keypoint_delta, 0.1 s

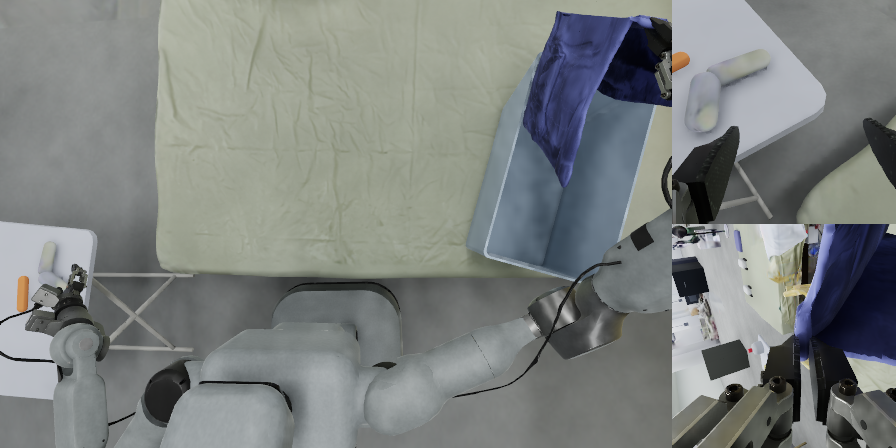R 396 560 310, -17 49 86, -5 86 -50, 9. L -858 928 -103, -65 63 43, 56 1 83, 73. Camera 1820, -11 99 4, 99 11 0

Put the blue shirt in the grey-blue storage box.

R533504481503501498503486508 L500500500503500504498500496
